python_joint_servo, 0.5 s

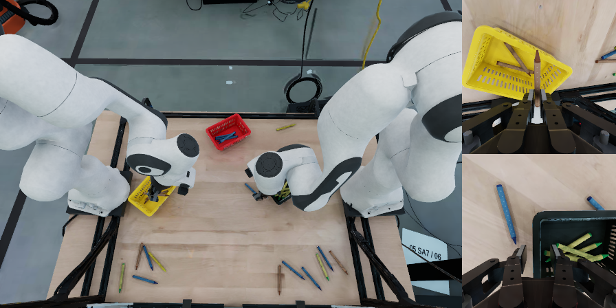R joints 6 9 -7 -160 -12 160 26, -3 -133 53, 9 -14 -99, 53 -83 16, 32. L joints -6 -14 9 -170 -5 126 -36, -22 287 118, -11 51 -85, -99 4 15, 7. Camera -312 4 1016, 44 1 -90, 1 -100 -1
right.servo_j([0.105, 0.151, -0.120, -2.800, -0.206, 2.800, 0.446])
right.gripper.move(0.032)
left.servo_j([-0.097, -0.239, 0.149, -2.973, -0.093, 2.193, -0.635])
left.gripper.move(0.007)

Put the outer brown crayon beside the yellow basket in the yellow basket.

right.servo_j([0.114, 0.153, -0.123, -2.797, -0.205, 2.794, 0.449])
left.servo_j([-0.030, 0.065, 0.205, -2.923, -0.213, 2.313, -0.708])
left.gripper.move(0.000)
